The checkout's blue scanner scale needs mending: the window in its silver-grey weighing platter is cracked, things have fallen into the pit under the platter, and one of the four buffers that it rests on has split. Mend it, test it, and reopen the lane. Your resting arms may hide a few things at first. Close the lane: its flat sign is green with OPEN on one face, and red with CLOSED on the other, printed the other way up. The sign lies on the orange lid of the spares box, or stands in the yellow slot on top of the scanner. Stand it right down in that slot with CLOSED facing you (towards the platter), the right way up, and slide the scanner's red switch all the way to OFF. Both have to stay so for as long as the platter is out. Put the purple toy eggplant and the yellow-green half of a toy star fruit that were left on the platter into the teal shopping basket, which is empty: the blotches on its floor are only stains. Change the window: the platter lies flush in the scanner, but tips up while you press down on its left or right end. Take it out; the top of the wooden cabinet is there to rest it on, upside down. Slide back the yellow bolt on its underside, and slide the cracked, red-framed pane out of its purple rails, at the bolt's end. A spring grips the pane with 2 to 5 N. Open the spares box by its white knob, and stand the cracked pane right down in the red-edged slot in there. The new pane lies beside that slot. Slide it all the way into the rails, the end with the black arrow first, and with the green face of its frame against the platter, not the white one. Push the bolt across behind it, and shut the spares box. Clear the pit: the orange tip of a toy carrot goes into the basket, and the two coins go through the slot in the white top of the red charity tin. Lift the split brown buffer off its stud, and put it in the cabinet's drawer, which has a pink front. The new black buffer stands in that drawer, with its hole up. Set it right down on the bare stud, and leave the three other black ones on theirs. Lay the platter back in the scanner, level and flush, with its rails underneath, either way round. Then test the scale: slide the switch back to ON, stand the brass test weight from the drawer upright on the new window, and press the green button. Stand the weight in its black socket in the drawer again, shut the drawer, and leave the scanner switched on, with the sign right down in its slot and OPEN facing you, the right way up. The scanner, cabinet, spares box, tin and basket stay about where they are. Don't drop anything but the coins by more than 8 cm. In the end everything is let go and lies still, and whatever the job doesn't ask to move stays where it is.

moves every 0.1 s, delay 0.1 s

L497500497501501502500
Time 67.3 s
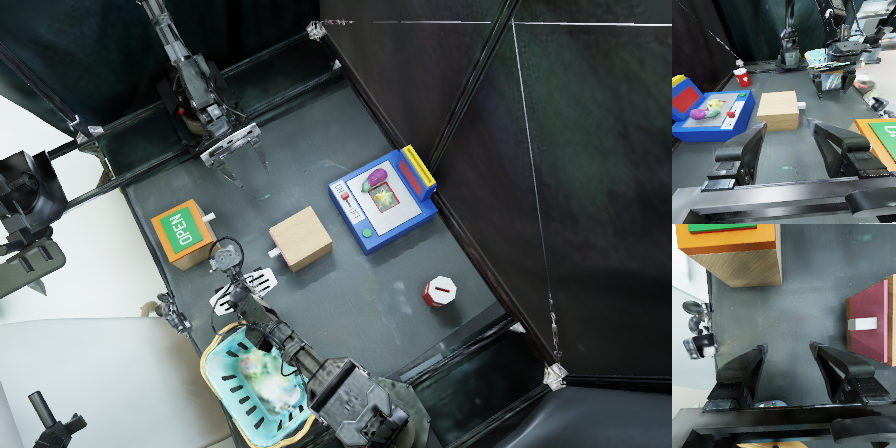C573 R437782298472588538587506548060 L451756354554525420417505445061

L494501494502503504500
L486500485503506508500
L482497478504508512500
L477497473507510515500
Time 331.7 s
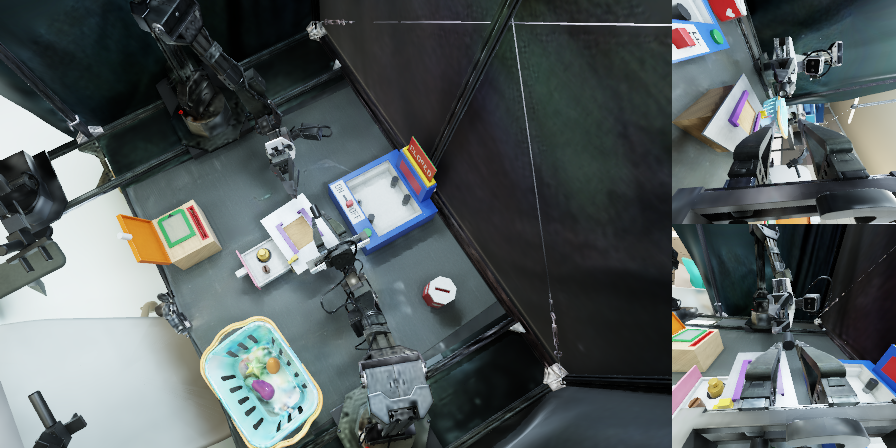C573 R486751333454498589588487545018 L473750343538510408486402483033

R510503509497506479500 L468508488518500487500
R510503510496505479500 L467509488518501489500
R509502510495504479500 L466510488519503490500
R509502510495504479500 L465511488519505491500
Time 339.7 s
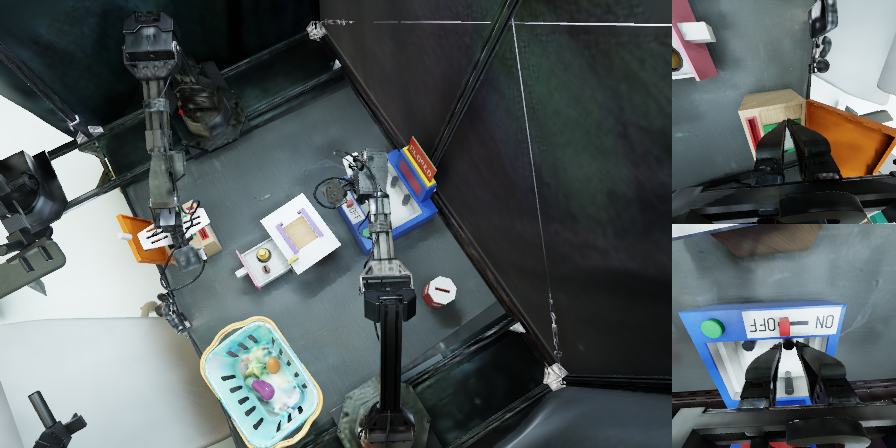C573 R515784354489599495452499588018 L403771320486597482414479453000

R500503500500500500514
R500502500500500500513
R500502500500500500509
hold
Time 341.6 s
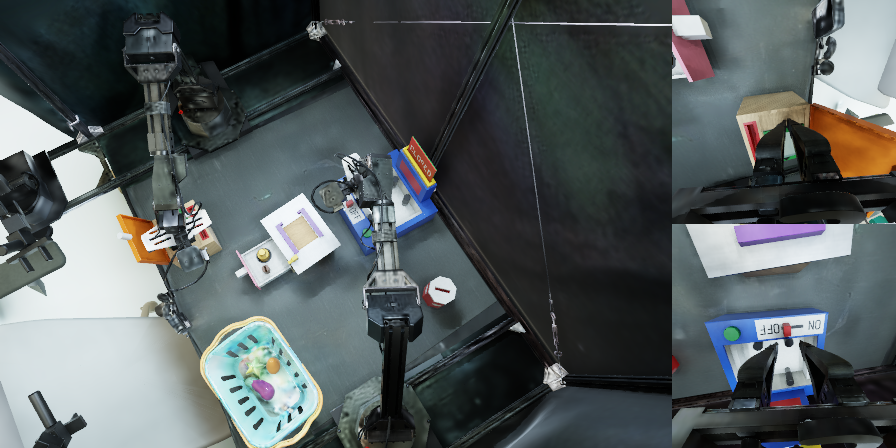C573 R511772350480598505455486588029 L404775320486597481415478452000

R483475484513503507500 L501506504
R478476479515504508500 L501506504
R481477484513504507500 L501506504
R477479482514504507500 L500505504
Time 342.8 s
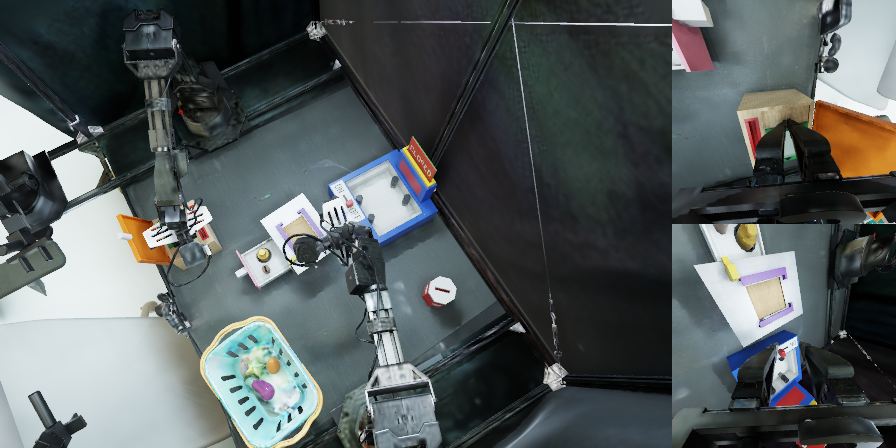C573 R491757329464576554475436573029 L403777323486597480417477450000

R477488480514502505500 L488504516502502500500
R477488477515503505500 L487503517
R479490479513503505500 L488504516502502500500
R476490477513501505500 L490504513502502499500
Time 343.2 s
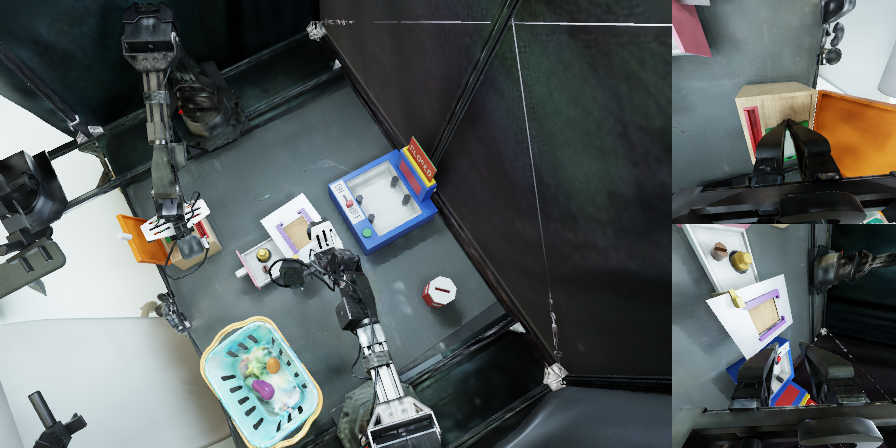C573 R482753321461564567480424561029 L401777327486597480416477450000

R476490475514501505500 L490504511502502500500
R479491478513501504500 L491503509502503500500
R476493476513500505500 L493503507
R476491475514500505500 L493504507
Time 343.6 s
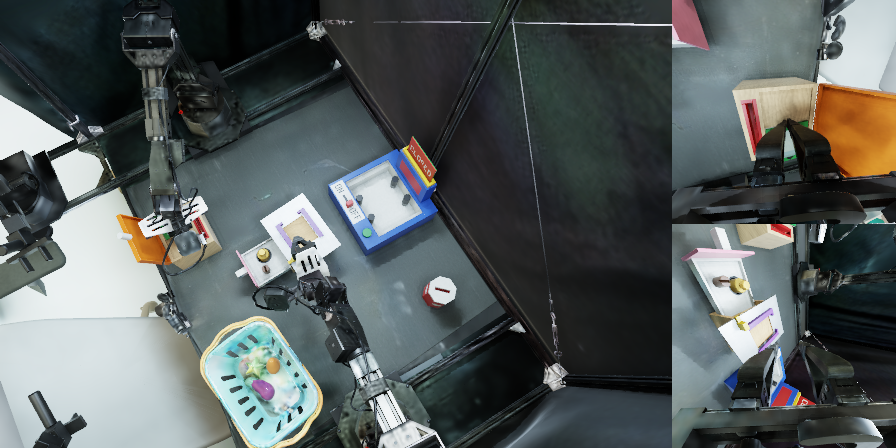C573 R476750314459552575483415550029 L400777328486597480416478450000

R477493477513498505500 L494504506
R475492475513497505500 L494504506
R474490474514497505500 L494504505
R474492473513497506500 L494503505
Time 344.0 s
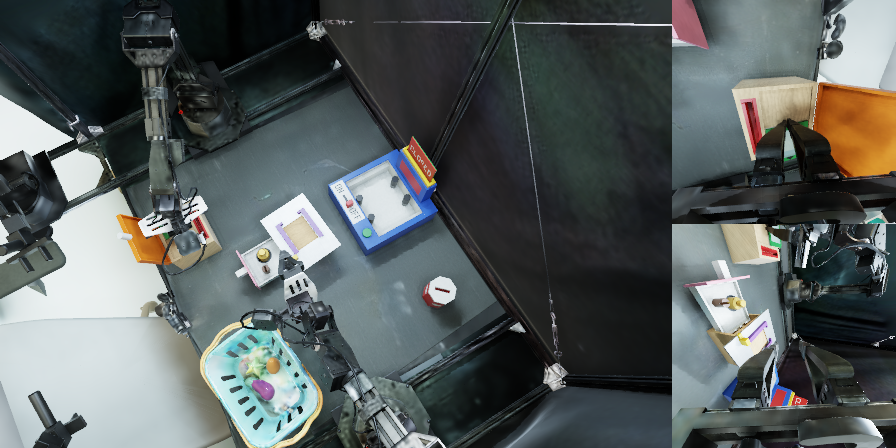C573 R467746305455535582488406533029 L400777328486597480416478450000

R473492472512498506500 L494501505
R473492472512499506500 L495498504
R472493471512499506500 L496496503
R471495470512499505500 L497491502500500501500
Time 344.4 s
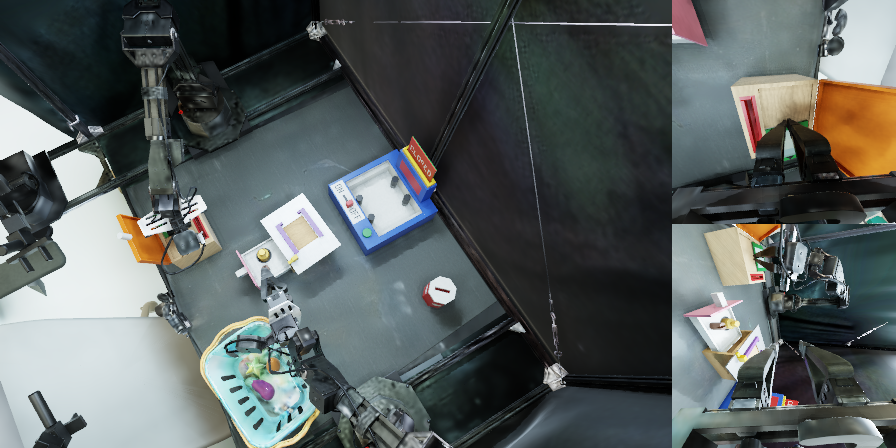C573 R457742295451518585495402518029 L400777330486597482416479450000

R471495470513499504500 L498486499498498502500
R474497472512499503500 L498482496496497502500
R479498477509500502500 L499482496493493505500
R483499482507500501500 L499482496490489508500
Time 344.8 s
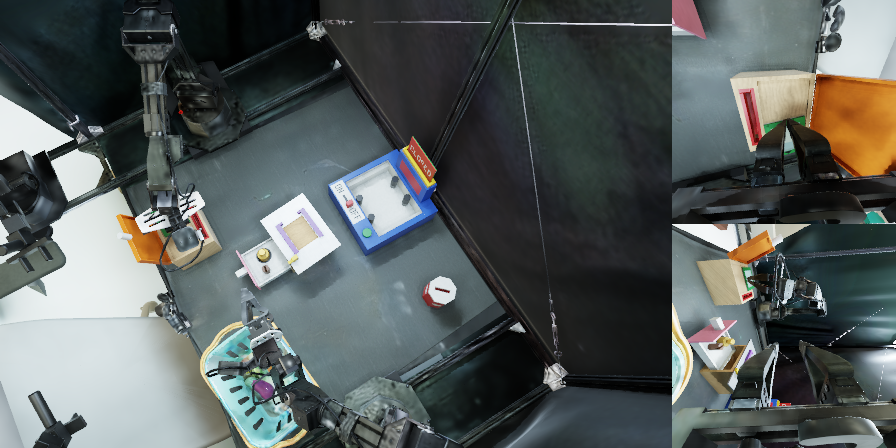C573 R449740286450505586500400506029 L398774331484597481417476449000

R488499490505500501500 L500486500488485510500
R492499495503500501500 L500488501488483511500
R494500499 L498490502488482511500
R494499500 L498491503488482511500
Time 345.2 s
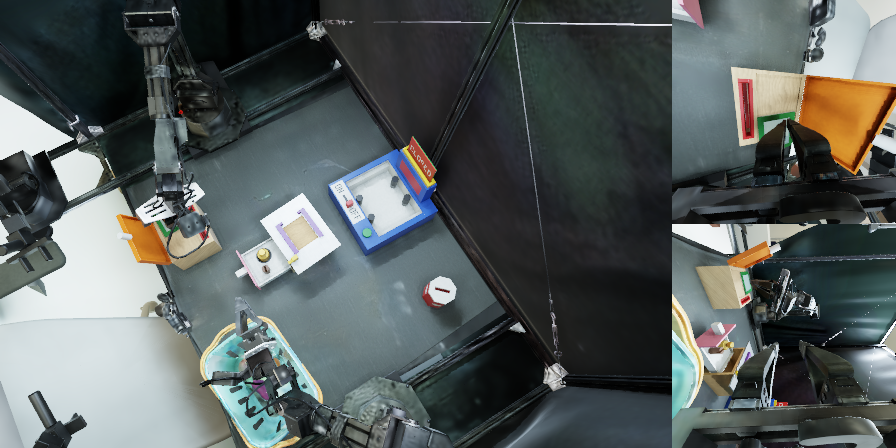C573 R448740283451501587500400501029 L397769331476590464433458439000

R494499499 L498492504488482511500
R494499499 L498493505488482511500
R495499499 L498494505488481511500
R496499499 L497495506489481510500
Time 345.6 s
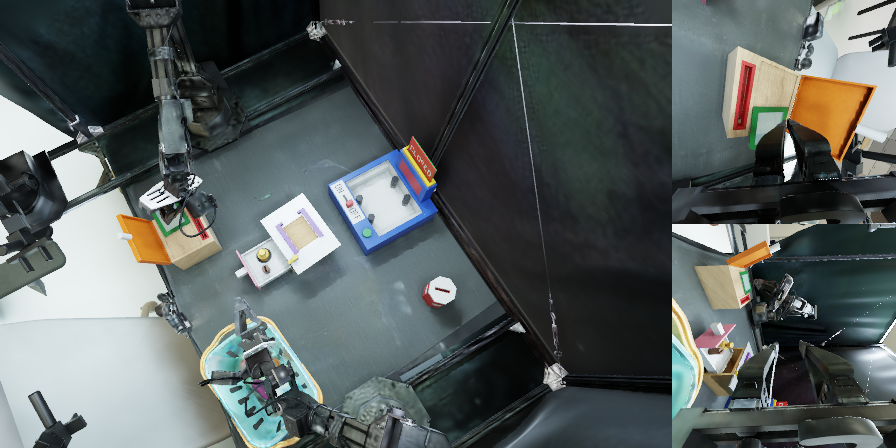C573 R447740283450500587500400500029 L395766333474580446453441434000

R498499500 L496495507489482510500
L494496509489483510500
L492496510488483509500
L491498512488483509500
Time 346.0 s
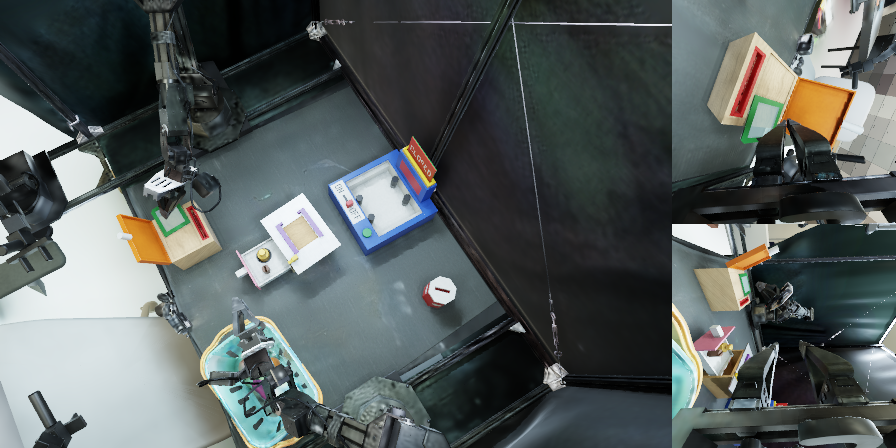C573 R446740283450500587501400500029 L394764336479569431477427435000

L490498514488484509532
L490500516488485509532
L489500517488486510521
L489501517487487512500
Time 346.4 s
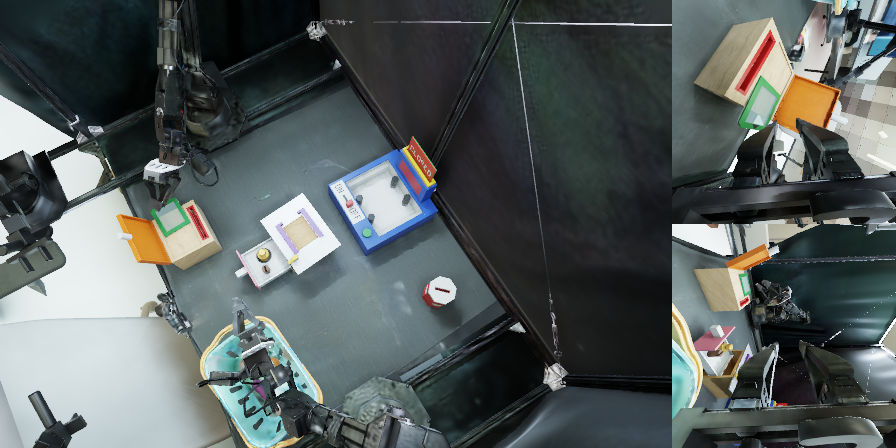C573 R446740283450500587501400500029 L391762342485555418500417445031

L489503519488489512500
L488504519490490510500
L487507520494490508500
L489511520497488506500
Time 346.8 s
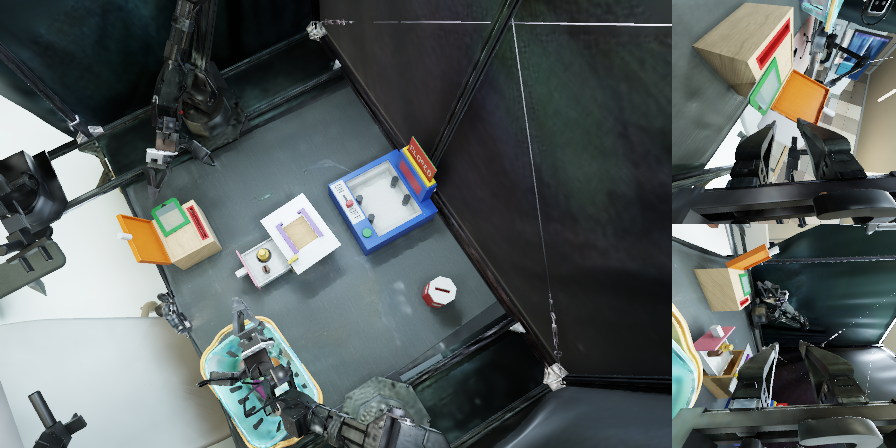C573 R446740283450500587501400500029 L386762348489541410523413457031

L493515516500486499500
L498518512502485492500
L500512506502489492500
L501509501500488490500
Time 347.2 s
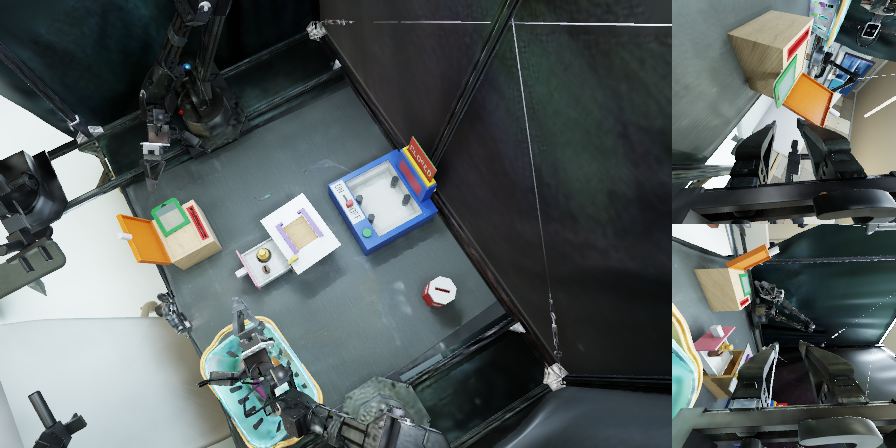C573 R446740283450500587501400500029 L384768354503543410527413459031

L502509498500486487500
L499507498500491489500
L500506497500490490500
L502506496499487490500
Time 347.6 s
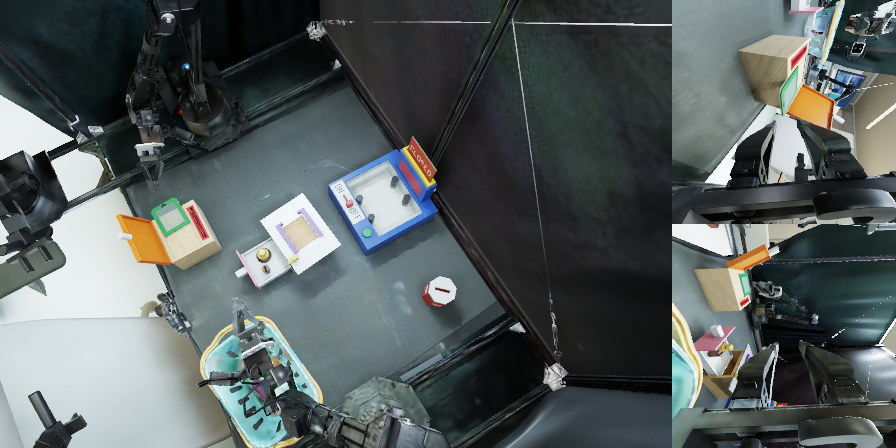C573 R446740283450500587501400500029 L385770353521543412524410462031

L500505497499489490500
L500504496498488490500
L502505496498485490500
L502504496498487491500
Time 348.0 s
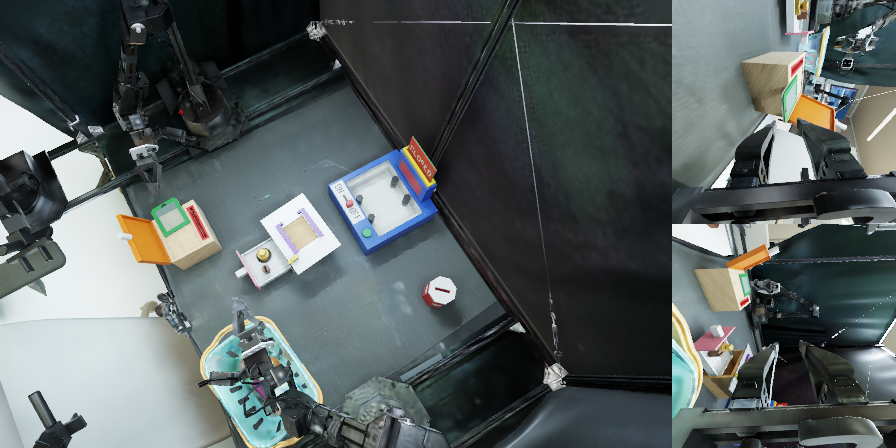C573 R446740283450500587501400500029 L386772352540538417520408467031

L501503497498490493500
L501501498499495496500
L501500498499498497500
L502500499
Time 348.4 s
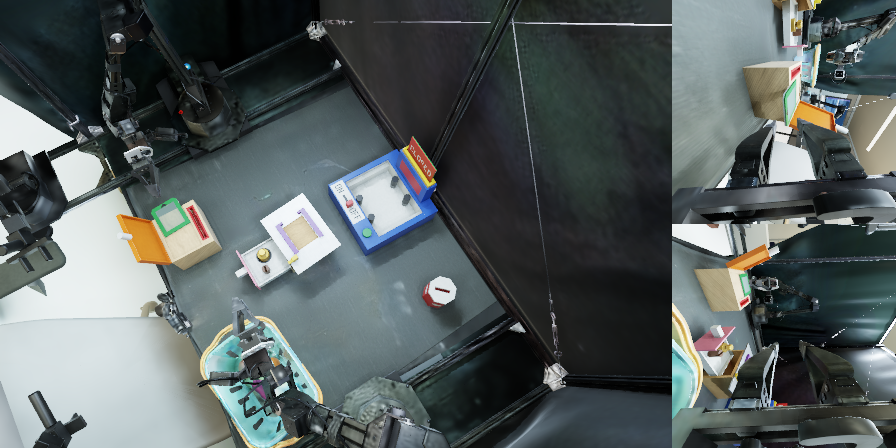C573 R446740283450500587501400500029 L386773352548535420518406470031

hold
hold
hold
hold
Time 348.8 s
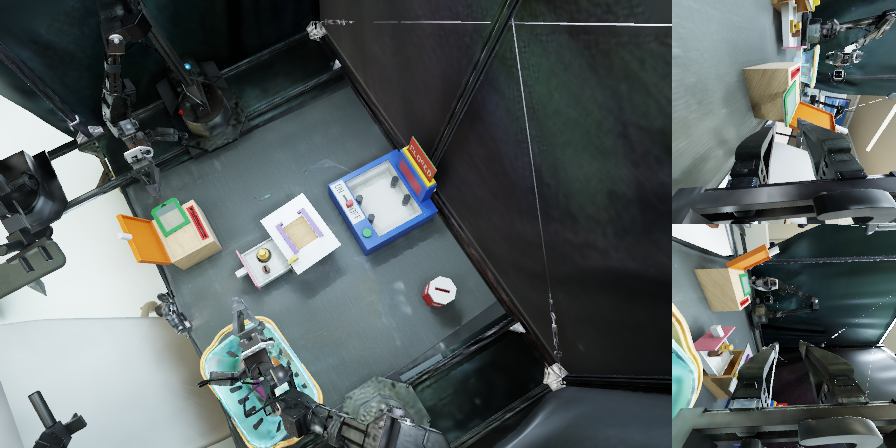C573 R446740283450500587501400500029 L386773352548534420517406470031

hold
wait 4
L501501496500498500500
L503503492500496500500
L506505486501495500500
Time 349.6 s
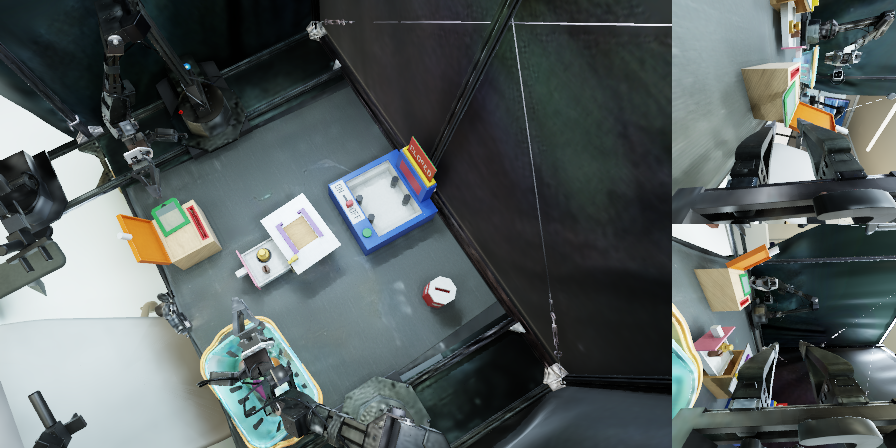C573 R446740283450500587501400500029 L387773351550534421517406471031

L508506484501495500500
L507506486
L505505489
L502499494500501501494
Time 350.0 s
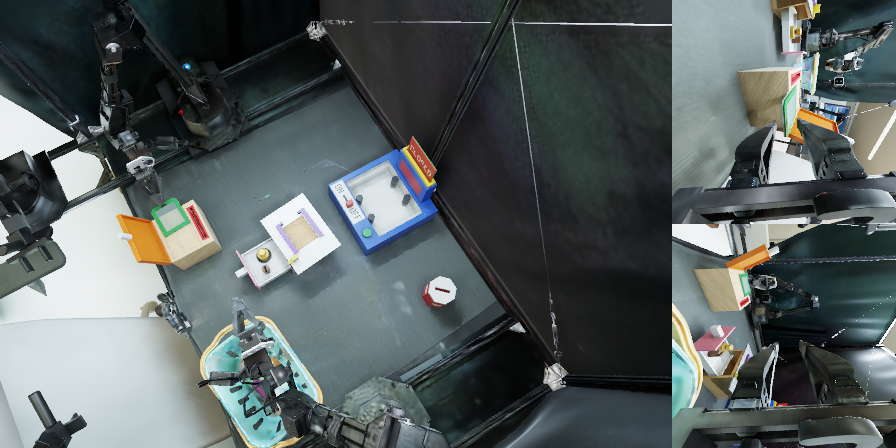C573 R446740283450500587501400500029 L390775346554534423518406471031

L501494497500501501494
L501487497500500501488
L502483497500500500490
L502483497499500501494
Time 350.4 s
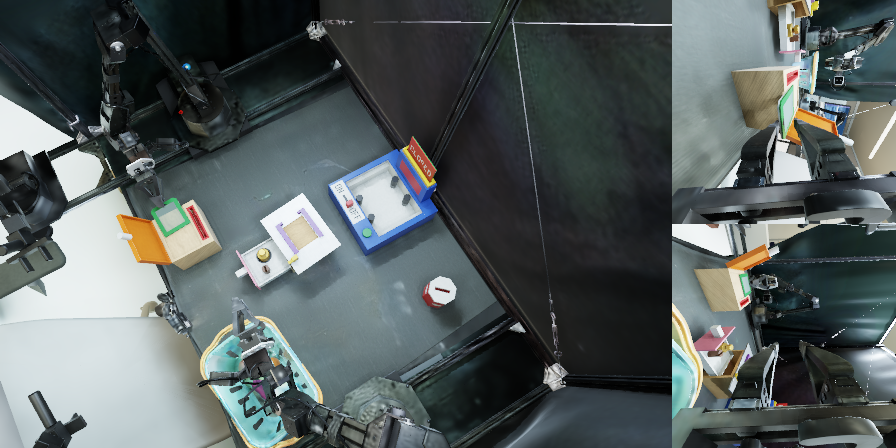C573 R446740283450500587501400500029 L390773345554534423518406470020

L501485497
L501491498
L500495499
L499497499
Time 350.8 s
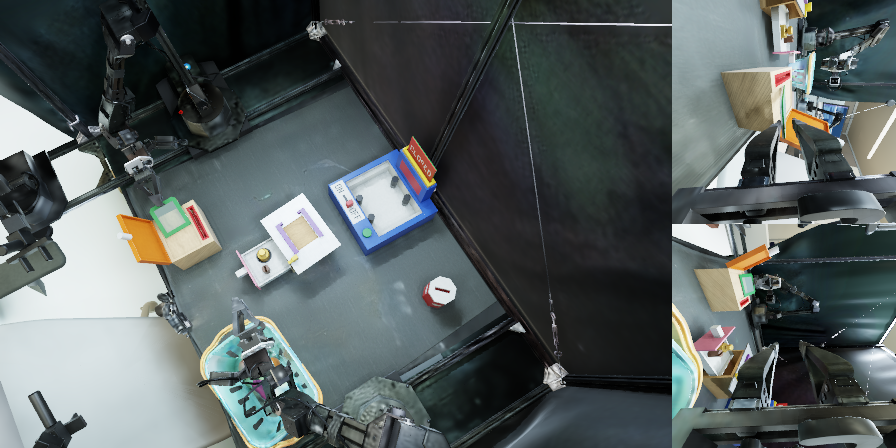C573 R446740283450500587501400500029 L391769344554534423518406471016

L499498499
L499498499500500501494
L499498499500500501494
L499499500500500501492
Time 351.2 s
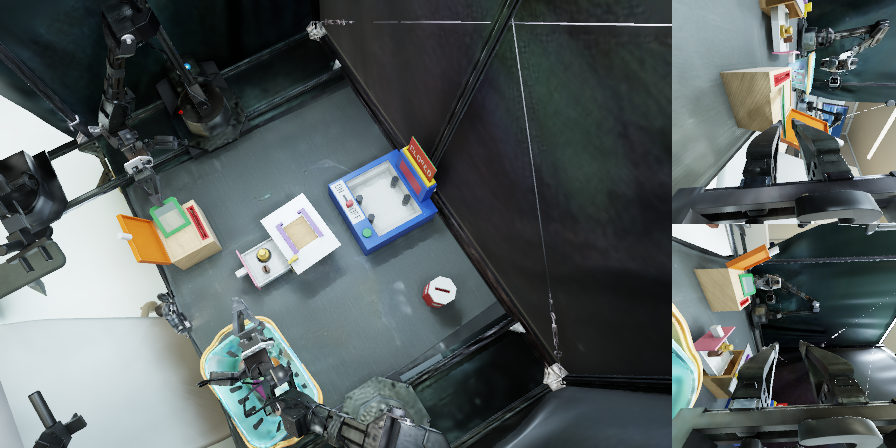C573 R446740283450500587501400500029 L391769344554534423518406471013

L499500500500500500493
L500500500500500500495
L500500500500500500495
hold
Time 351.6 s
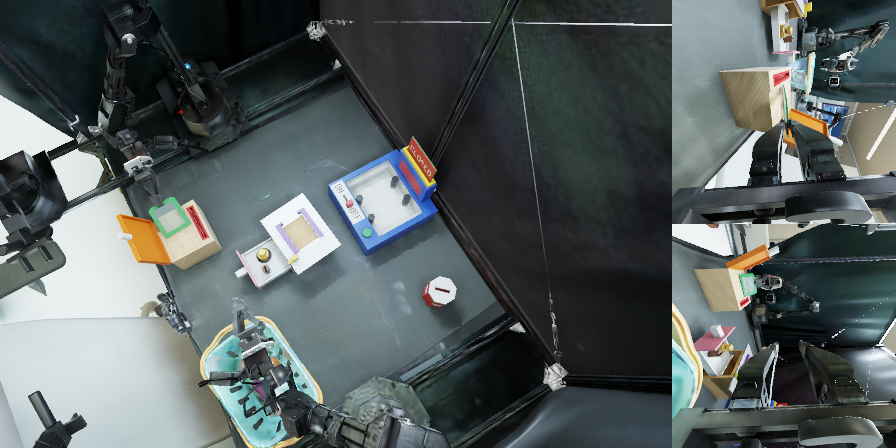C573 R446740283450500587501400500029 L391768344554534423519406471005

hold
L499500500500500500504
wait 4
R492502493 L500495500
R485504486 L500490500
R472506482 L505481492498501499500
R464507483 L510474485497501498500
R473505490 L510479486497500499500
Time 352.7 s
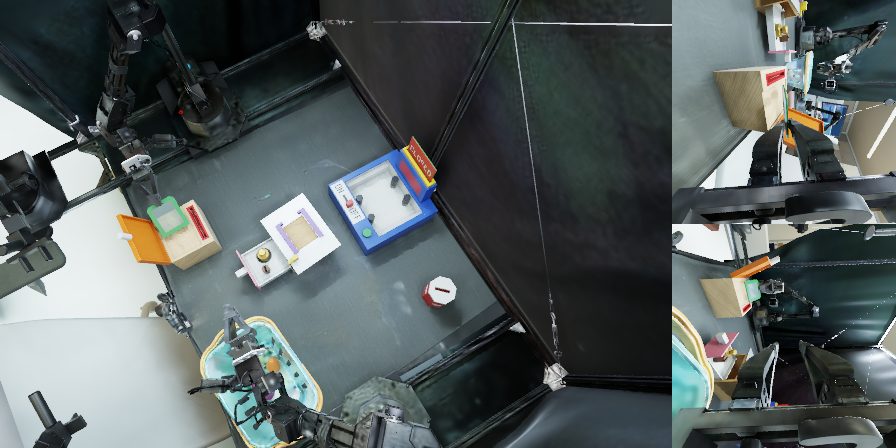C573 R440741279450500587501400500029 L391764342553533422517406471005

R481504498 L513482480495500499500
R485502506 L515483473494502498500
R485502510 L520481467493502496500
R490501509 L513487477495501497500
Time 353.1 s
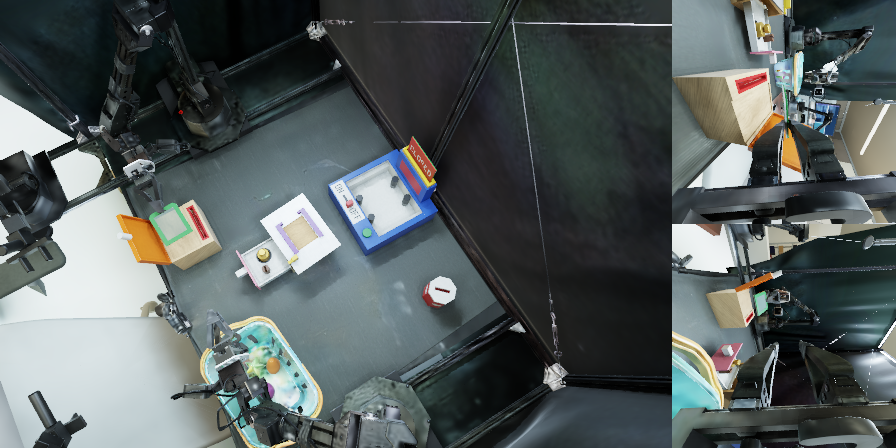C573 R432742278449500586502400501029 L398757334554527420514404477005

R496502506 L512487477495501497500
R499501503 L513485473495503497500
R499500502 L520484467494502496500
R500500503 L515488476495501497500
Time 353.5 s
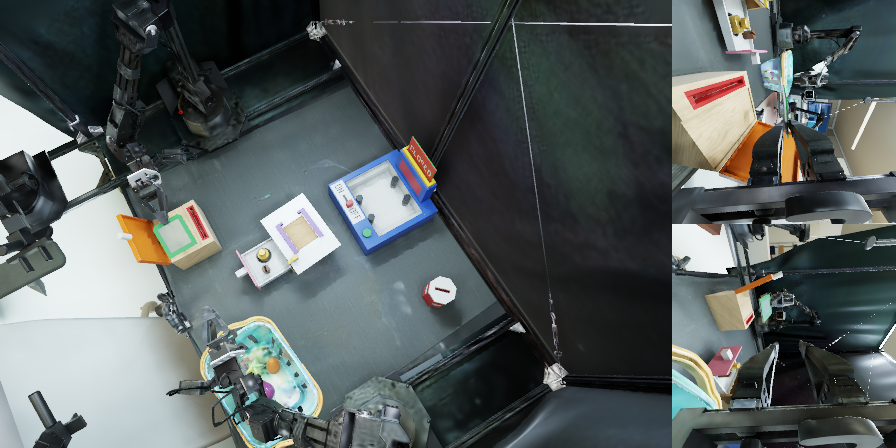C573 R431743279450500586502400501029 L403752325554519418510402483005

R500501503 L513488475495502497500
R500500503 L513486471494503497500
L520483466493502497500
L515487475495501498500
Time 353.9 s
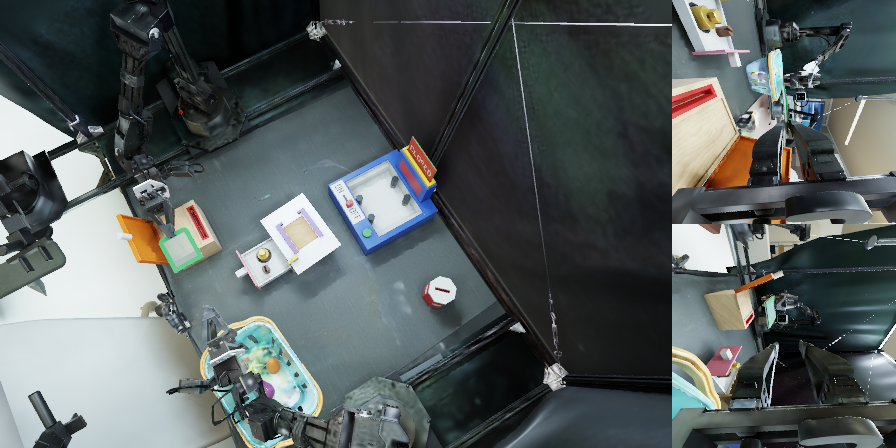C573 R431743279450500587501400500029 L409748316553512416505401489005

L512488478495501498500
L509488478495502498500
L511488478495502498500
L511489481496501499500
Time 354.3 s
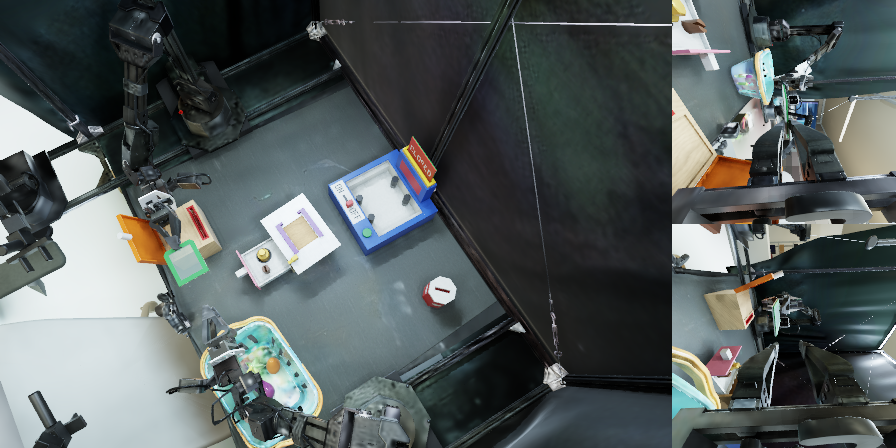C573 R431743279450500587501400500029 L413744308553506415502400494005

L508491484497501499500
L505491487497501499500
L504493489497501499500
L503493491497501500500
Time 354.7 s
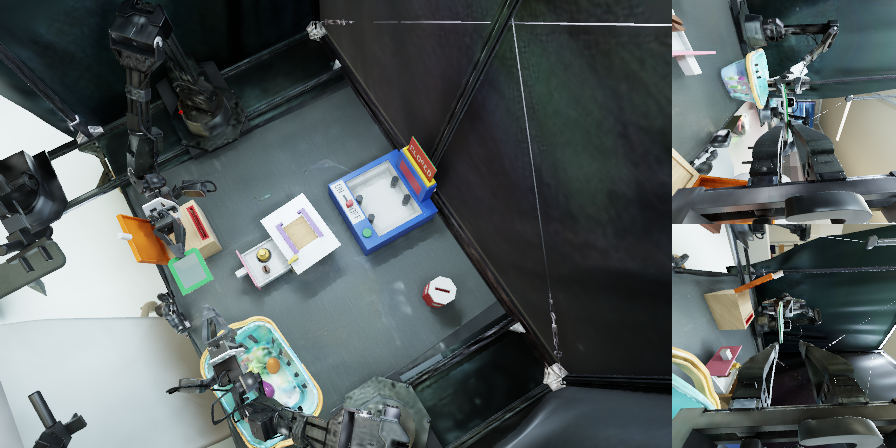C573 R431743279450500587501400500029 L416742304552503415500400496005

L504494491
L504493491497501500500
L504493491497501499500
L503494493
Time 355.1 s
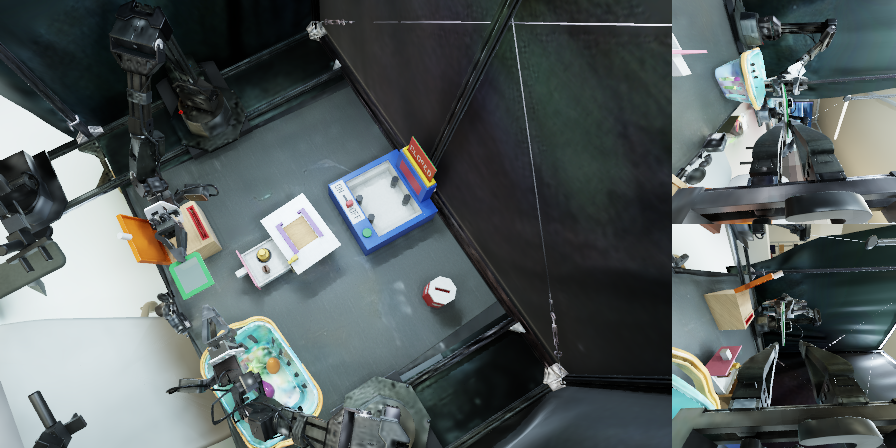C573 R431743279450500587501400500029 L417741302552501415499400498005

L502496496
L500496498
L500496498
L500496498
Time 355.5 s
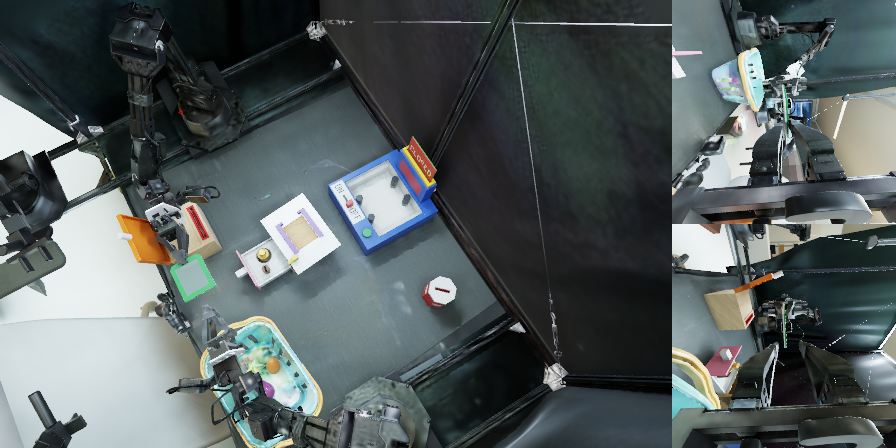C573 R430743279450500587501400500029 L418741301552501414498400498005

L499496498
L500497499
hold
hold
